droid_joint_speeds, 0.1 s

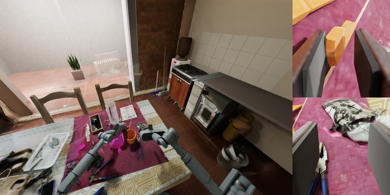R joints 131 -90 -133 -90 3 73 37, 536 -5 189, 70 24 -67, 21 -97 -13, 38. L joints -103 -96 109 -80 -5 40 -61, 659 208 37, 67 -34 -66, 42 -55 72, 21. Base. Camera 70 1 862, 80 1 -60, 1 -100 0

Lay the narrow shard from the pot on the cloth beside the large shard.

[0.00, 0.00, 0.00, 0.00, 0.00, 0.00, 0.00, 0.57, 0.01, 0.09, 0.21, 0.02, 0.04, -0.09, -0.28, 0.71, 0.000, 0.000, 0.00]
